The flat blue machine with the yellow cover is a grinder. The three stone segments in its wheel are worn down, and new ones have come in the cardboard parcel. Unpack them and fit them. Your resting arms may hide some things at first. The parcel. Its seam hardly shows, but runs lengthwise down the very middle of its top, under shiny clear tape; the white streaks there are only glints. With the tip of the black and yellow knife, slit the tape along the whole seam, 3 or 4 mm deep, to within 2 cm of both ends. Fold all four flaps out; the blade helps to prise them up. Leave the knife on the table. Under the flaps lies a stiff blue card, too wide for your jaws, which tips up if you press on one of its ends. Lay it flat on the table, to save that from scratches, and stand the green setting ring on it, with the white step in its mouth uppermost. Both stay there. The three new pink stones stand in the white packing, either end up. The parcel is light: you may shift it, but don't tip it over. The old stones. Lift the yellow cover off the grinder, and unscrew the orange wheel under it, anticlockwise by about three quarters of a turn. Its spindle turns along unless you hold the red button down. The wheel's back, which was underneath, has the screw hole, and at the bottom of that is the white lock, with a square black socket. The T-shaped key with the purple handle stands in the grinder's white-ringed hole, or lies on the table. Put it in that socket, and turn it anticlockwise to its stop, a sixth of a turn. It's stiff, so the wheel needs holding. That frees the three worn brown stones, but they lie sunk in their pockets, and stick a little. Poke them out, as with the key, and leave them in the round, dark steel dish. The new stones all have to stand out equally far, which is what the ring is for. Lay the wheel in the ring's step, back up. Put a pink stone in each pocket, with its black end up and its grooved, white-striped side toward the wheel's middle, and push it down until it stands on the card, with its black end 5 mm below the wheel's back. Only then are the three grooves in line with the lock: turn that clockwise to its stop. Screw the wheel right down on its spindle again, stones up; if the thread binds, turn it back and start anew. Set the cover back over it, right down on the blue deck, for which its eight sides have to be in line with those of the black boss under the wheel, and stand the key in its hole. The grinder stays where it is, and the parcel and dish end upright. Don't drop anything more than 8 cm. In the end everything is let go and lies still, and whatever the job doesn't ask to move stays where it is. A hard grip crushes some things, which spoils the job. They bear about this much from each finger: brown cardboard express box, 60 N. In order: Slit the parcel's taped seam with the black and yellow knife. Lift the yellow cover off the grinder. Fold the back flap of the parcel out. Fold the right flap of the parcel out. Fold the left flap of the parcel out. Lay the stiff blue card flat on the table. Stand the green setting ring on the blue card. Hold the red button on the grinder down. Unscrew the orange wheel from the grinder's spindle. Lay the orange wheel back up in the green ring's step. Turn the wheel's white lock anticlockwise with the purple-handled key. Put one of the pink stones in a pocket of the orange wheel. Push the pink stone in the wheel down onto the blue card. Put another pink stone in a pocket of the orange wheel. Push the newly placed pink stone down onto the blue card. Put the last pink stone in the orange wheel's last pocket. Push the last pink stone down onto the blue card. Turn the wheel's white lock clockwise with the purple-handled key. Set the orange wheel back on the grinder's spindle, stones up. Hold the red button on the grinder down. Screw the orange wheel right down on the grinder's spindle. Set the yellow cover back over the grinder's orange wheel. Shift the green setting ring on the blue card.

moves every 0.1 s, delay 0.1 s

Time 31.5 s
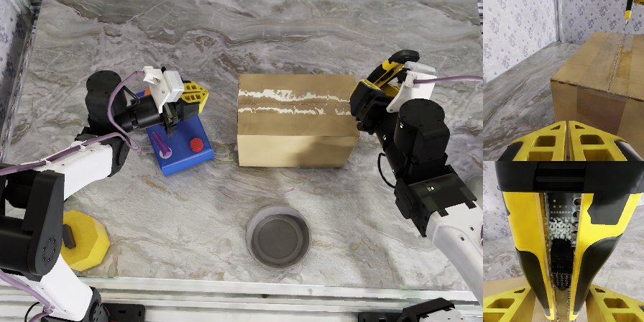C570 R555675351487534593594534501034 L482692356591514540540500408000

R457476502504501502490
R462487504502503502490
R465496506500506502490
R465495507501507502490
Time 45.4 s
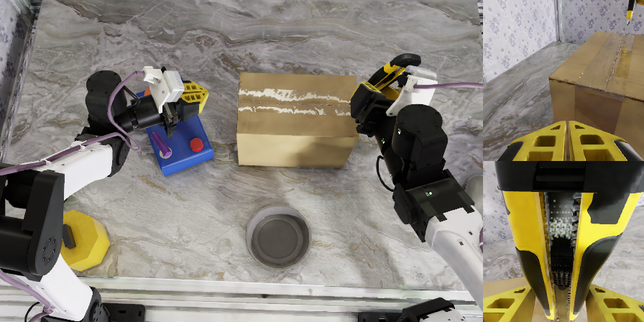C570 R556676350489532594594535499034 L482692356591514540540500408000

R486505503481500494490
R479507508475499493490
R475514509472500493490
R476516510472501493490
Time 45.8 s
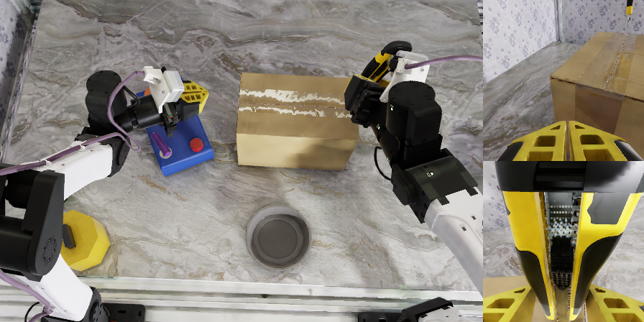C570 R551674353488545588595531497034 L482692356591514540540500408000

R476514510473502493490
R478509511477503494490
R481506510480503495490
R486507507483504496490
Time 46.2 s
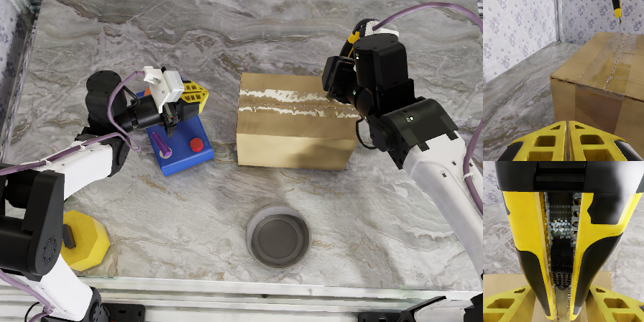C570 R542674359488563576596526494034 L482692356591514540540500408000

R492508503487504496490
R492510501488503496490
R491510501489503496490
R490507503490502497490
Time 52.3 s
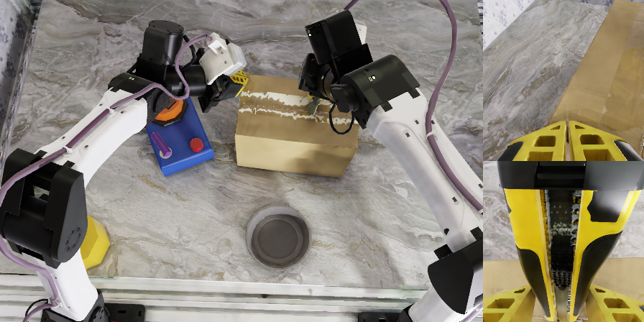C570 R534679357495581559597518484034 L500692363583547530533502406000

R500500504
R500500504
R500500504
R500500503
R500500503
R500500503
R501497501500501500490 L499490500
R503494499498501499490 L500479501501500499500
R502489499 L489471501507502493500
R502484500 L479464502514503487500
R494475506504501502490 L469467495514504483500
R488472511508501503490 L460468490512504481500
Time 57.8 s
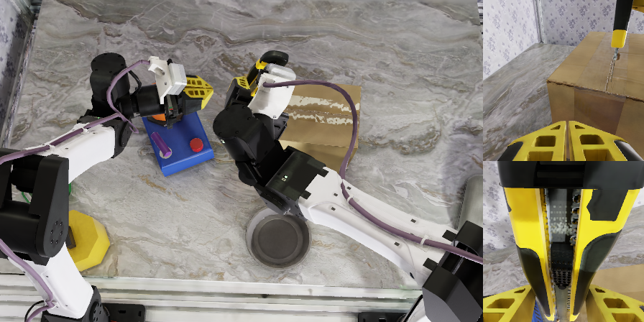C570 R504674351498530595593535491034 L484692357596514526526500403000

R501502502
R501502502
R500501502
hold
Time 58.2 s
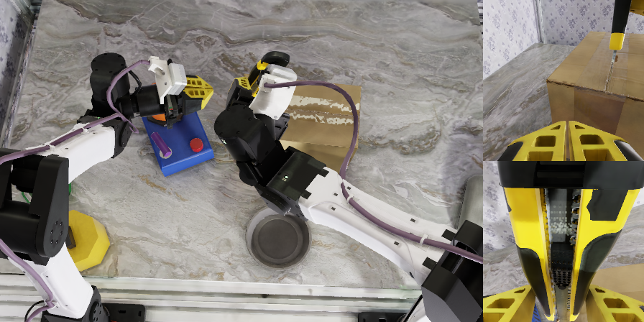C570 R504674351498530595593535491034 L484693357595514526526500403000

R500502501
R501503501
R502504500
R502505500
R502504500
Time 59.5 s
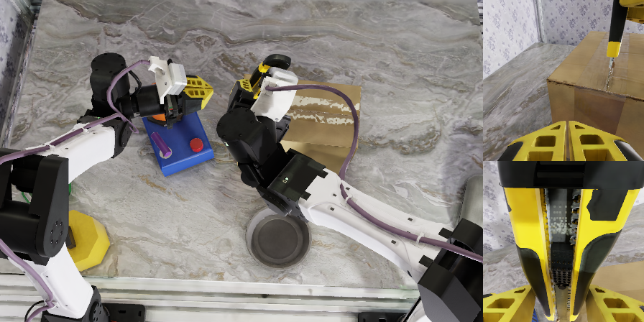C570 R505676351499530596593535490034 L484693357595515526526500404000

R509500498
R512500498
R514500497
R515499497499499499490
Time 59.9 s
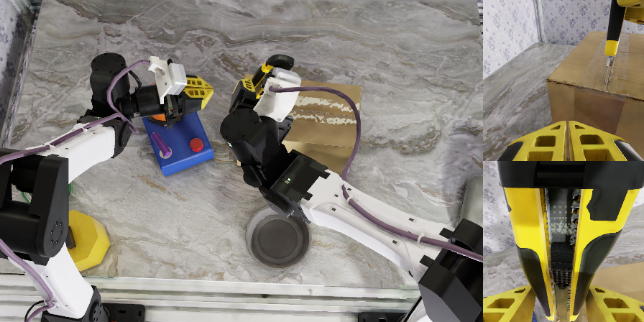C570 R507676352499528596593536490034 L484693357595515526526500404000

R516499496
R516499496
R516498496
R515498495498497499490
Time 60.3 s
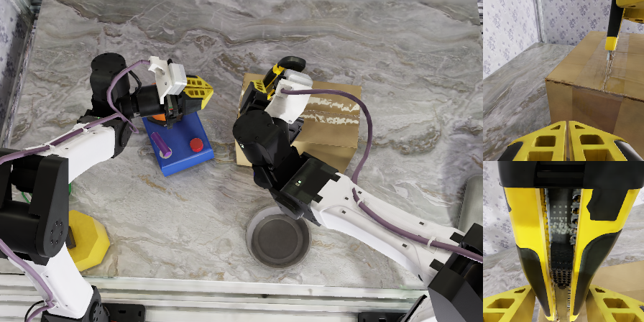C570 R512677351501528596593536489034 L484693357595515526526500404000

R515498495498497500490
R514497495499497500490
R514497495499497500490
R514496495499496500490
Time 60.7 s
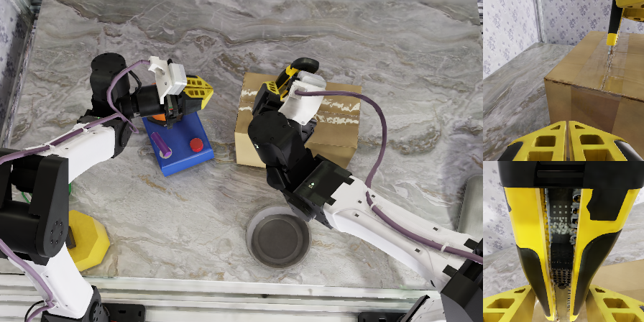C570 R517677351502528596593535488034 L484693357595515526526500404000

R514496494499496500490
R514494494499496501490
R512489494500496502490
R511486495501495503490
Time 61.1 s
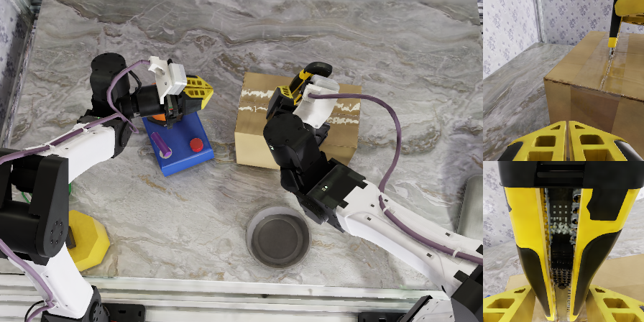C570 R523680350504530595594532486034 L484693357595515526526500404000

R511487495501495503490
R511489494501495503490
R510488495501495503490
R509486495501495504490
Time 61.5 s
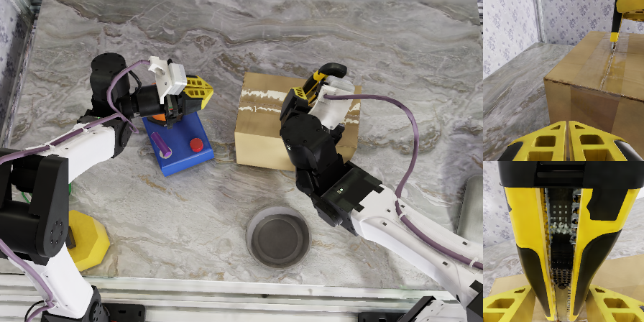C570 R529680349504531595594531486034 L484693357595515526526500404000

R509485495502495504490
R510486495502495504490
R505488495502495504490
R503487496502495504490
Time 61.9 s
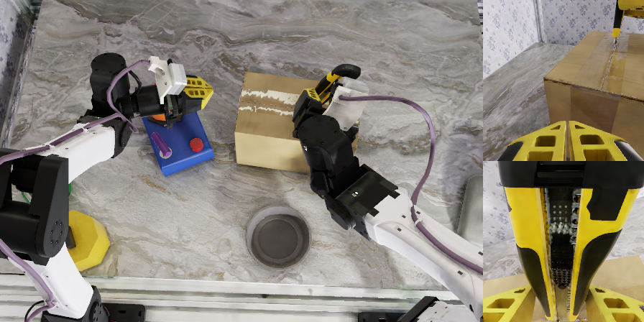C570 R535680349504531595594531486034 L484693357595515526526500404000

R501487496502495504490
R502486496502495504490
R501486497502495504490
R500486496502495504490
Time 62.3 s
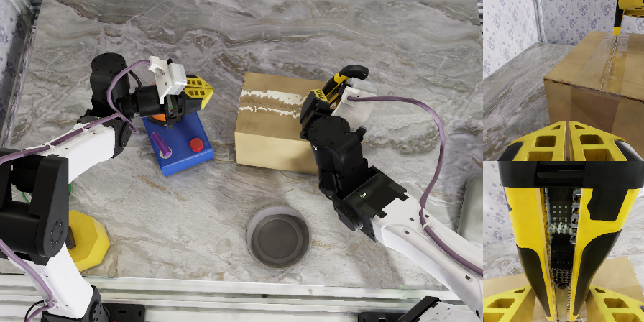C570 R537680348504532595594531486034 L484693357595515526526500404000

R500488496502495504490
R502488496502496504490
R502488496502496504490
R499487496503495504490
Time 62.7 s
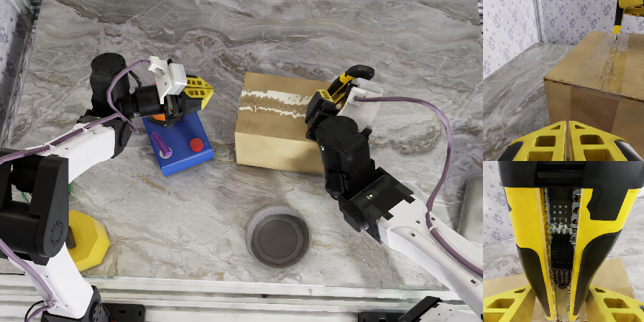C570 R539680348504532595594531486034 L484693357595515526526500404000

R497487496502495504490
R496488497502496503490
R496488498502497503490
R496488497502497503490
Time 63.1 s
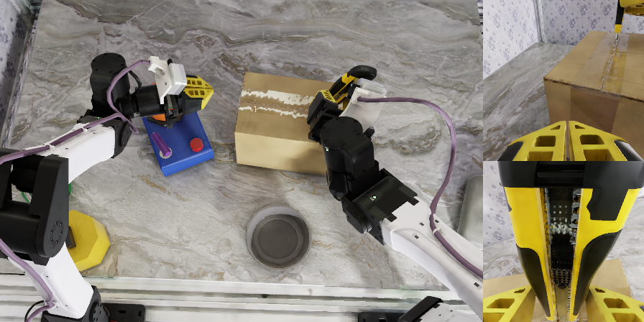C570 R540679348502532595594532487034 L484693357595515526526500404000

R496488497502497503490
R496489498502497503490
R497492498502497502490
R497496499
R498498500
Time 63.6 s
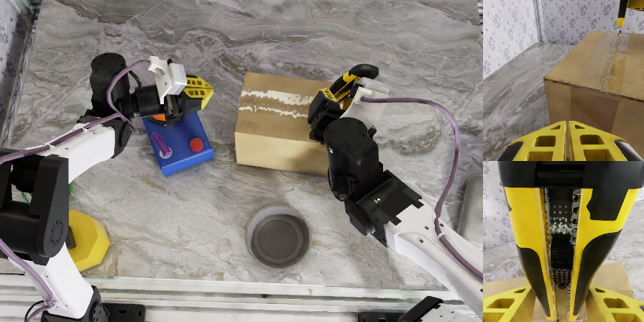C570 R539677347500530595593534489034 L484693357595515526526500404000

hold
hold
hold
R501499500
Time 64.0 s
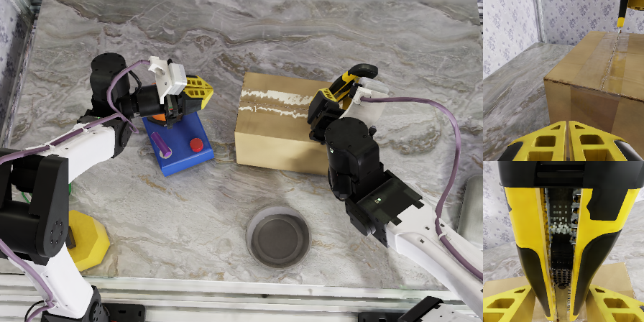C570 R539677347499530595593534490034 L484693357595515526526500404000

R504499500500501501490
R507499500
R508500499
R511502498
R512504498
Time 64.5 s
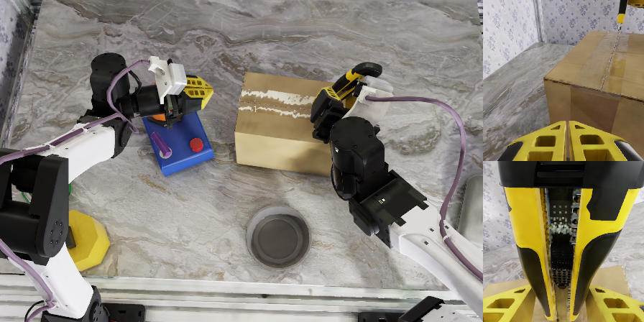C570 R541675347499529596593536490034 L484693357595515526526500404000

R512504498
R512504499
R511504499
R511504498
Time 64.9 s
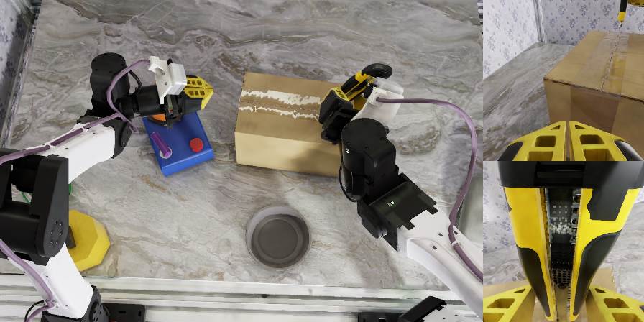C570 R544675347499529596593536490034 L484693357595515526526500404000

R512504498
R512504498
R513505498
R512506498
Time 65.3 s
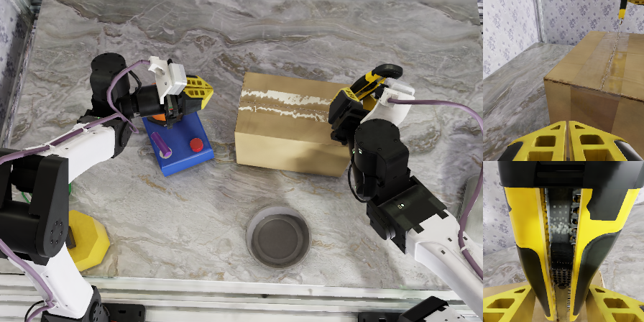C570 R548675346499528596592537490034 L484693357595515526526500404000

R511506498
R510506498
R509506498
R509507497498500498490
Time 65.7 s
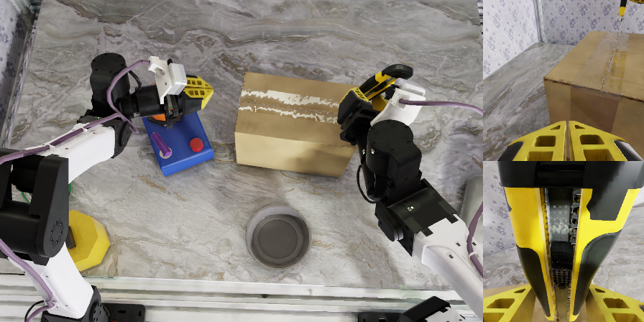C570 R552674346499528596592537490034 L484693357595515526526500404000

R509508497498500498490
R508508498498501498490
R505507499498501498490
R503506499
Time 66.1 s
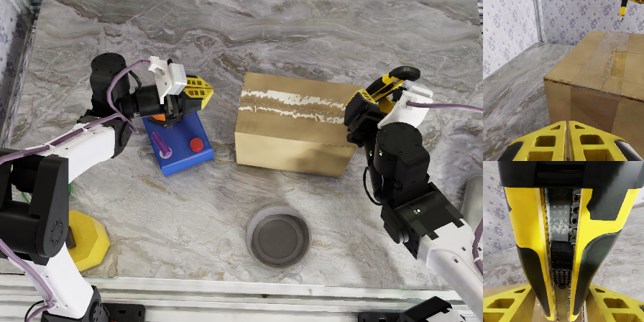C570 R554674345500528596593537490034 L484693357595515526526500404000

R502506499
R502506499
R502507499
R502506499
R502506499
R501504500
R501504500
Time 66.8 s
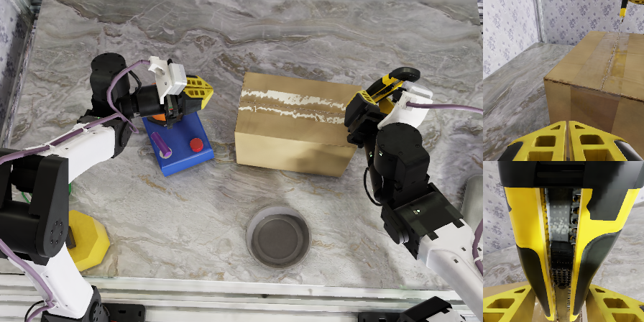C570 R554675345500528596593536489034 L484693357595515526526500404000

R501503500
R501503500
R501503500
R500503500
R500503500
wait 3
R500499500498500499490
R501496499
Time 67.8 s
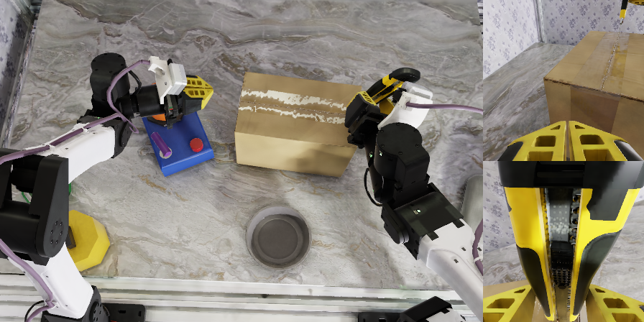C570 R555676345500529596593535489034 L484693357595515526526500404000

R500490499
R500484500
R500482500
R499480501502500501490
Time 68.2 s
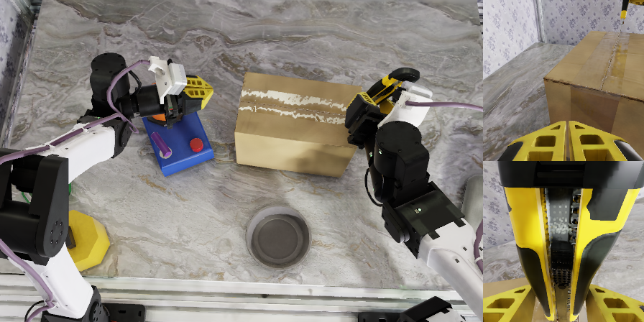C570 R555676345501532595593534488034 L484693357595515526526500404000

R500485500500500500490
R501490498498500499490
R496495501491499498490
R490500504484499497490
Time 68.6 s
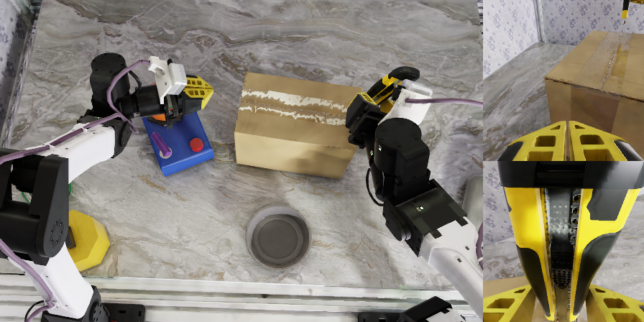C570 R555676344501535594594532487034 L484693357595515526526500404000

R483502510478499497490
R477508512474499497490
R473505515477498500490
R471500516481498502490
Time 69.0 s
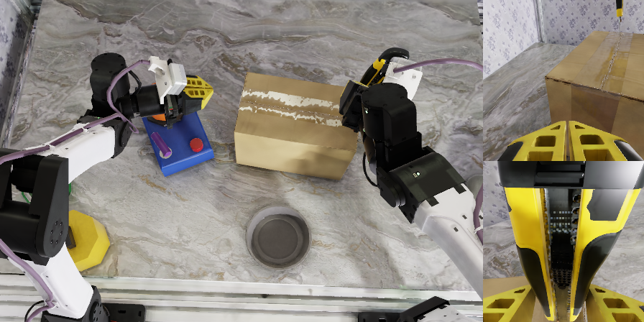C570 R552675349503551586595525482034 L484693357595515526526500404000

R475498511486499504490
R476500509485499503490
R477504506482499501490
R478505505483499501490
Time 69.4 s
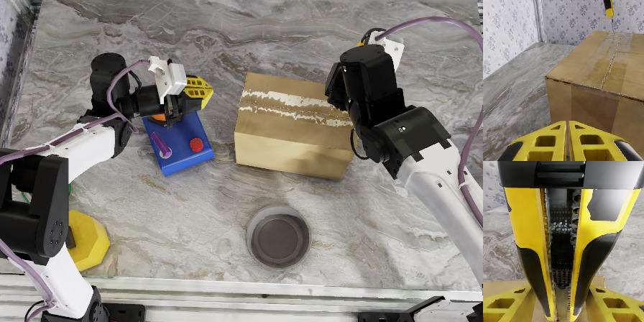C570 R546675355502564577595523479034 L484693357595515526526500404000

R480506503485499501490
R484507499487499501490
R485504500489500501490
R486503500491500501490
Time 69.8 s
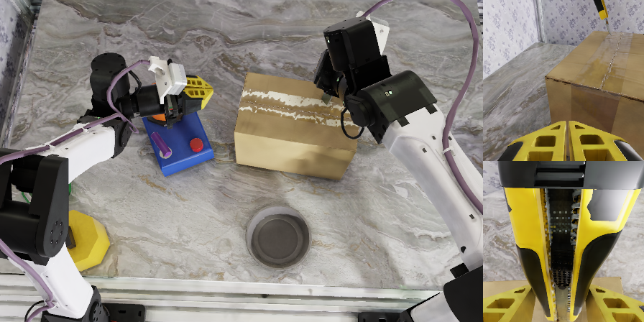C570 R541676359501573568595520477034 L484693357595515526526500404000

R486502500492500501490
R486502500493500501490
R486502502493500501490
R487502501494500501490
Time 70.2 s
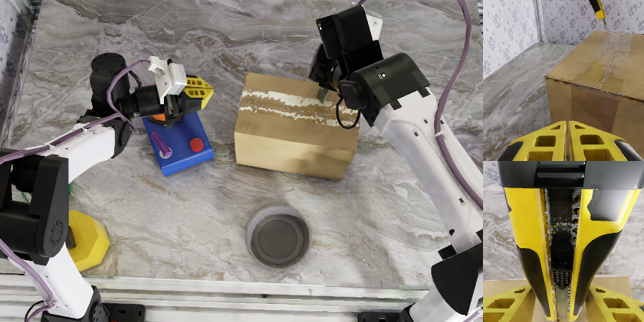C570 R539676360501577564595519476034 L484693357595515526526500404000

R489502499495500501490
R492502496496500501490
R492501496
R492500497
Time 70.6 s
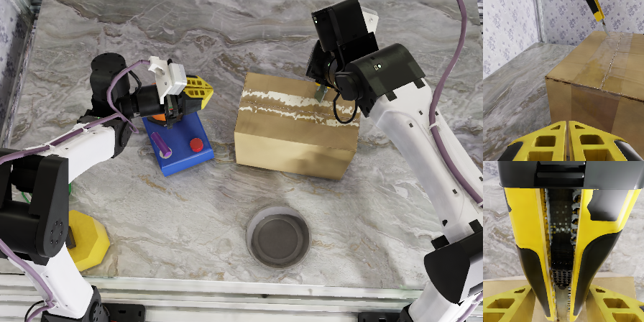C570 R538676361500579561595518476034 L484693357595515526526500404000

R492499499
R493500499
R496502499
R499502499
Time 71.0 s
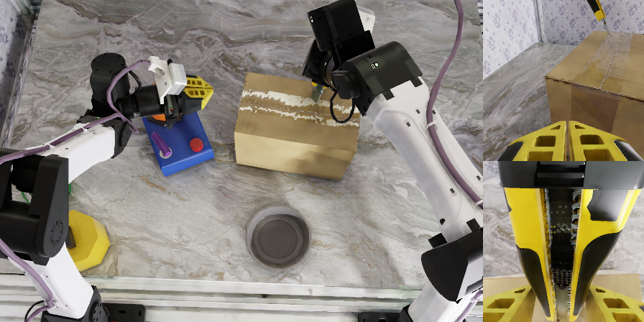C570 R536676361499580561595519476034 L484693357595515526526500404000

hold
hold
hold
hold
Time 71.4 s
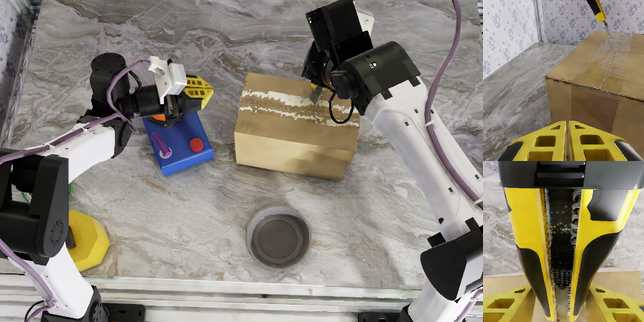C570 R536676360500580560595519475034 L484693357595515526526500404000

R500502499501501500490
R500505498
R500508496501503500490
R501510495501504500490
R502508496502503500490
R503501498503503500490
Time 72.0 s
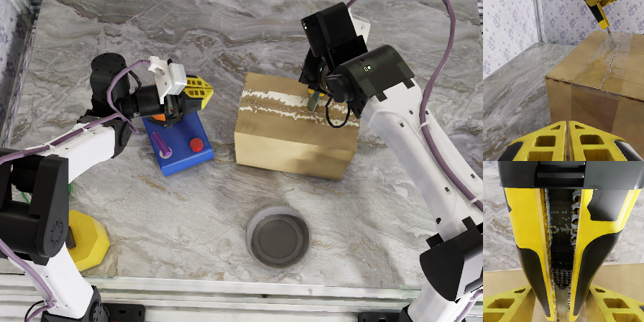C570 R535680358500582557595518474034 L484693357595515526526500404000

R504497499505503500490
R504495499506502500490
R504497498505502500490
R505495498506502500490
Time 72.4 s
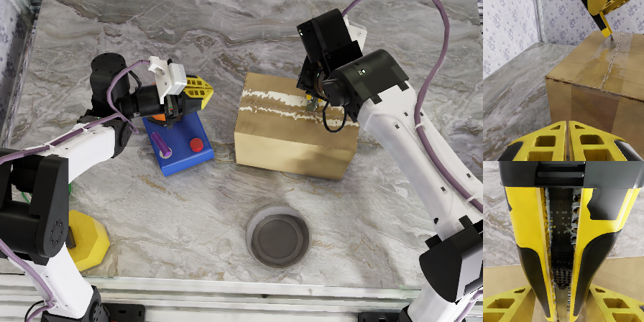C570 R535683357501583555595517473034 L484693357595515526526500404000

R505493498507502500490
R505493498507502500490
R505491499507502500490
R505490500506502500490
